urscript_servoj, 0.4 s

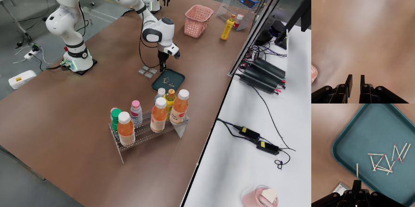R joints 12 25 10 -121 -8 145 -12, 532 -308 62, -2 0 -100, 63 -77 -1, 1. L joints -58 -9 4 -129 0 125 2, 320 124 292, 4 -7 -100, -80 -60 1, 18. Camera 888 -1139 884, -24 54 -81, 87 49 6
servoj([0.2036, 0.4440, 0.1670, -2.1169, -0.1315, 2.5385, -0.2118]) # right
rq_move(252) # right
servoj([-1.0105, -0.1583, 0.0772, -2.2591, 0.0016, 2.1756, 0.0322]) # left
rq_move(202) # left

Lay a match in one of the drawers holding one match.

servoj([0.2164, 0.3879, 0.1522, -2.1555, -0.1026, 2.5356, -0.2310]) # right
rq_move(255) # right
rq_move(203) # left
